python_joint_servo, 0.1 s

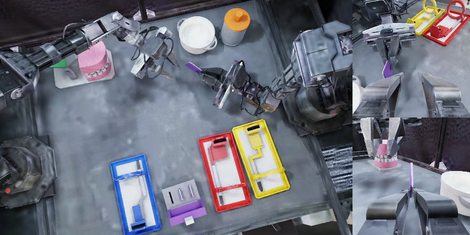R joints -7 25 65 35 -86 -1, 164 -129 73, 66 75 -8, 75 -66 2, 2. L joints 36 31 -6 -61 65 114, 162 -49 118, -54 -61 -57, -68 72 -14, 22. Camera -159 20 887, 24 -5 -97, -23 -97 -1
right.servo_j([-0.124, 0.430, 1.140, 0.608, -1.502, -0.019])
right.gripper.move(0.002)
left.servo_j([0.632, 0.543, -0.098, -1.072, 1.137, 1.990])
left.gripper.move(0.022)

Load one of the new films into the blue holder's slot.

right.servo_j([-0.124, 0.456, 1.164, 0.593, -1.535, -0.035])
right.gripper.move(0.000)
left.servo_j([0.687, 0.622, -0.168, -1.157, 1.184, 2.011])
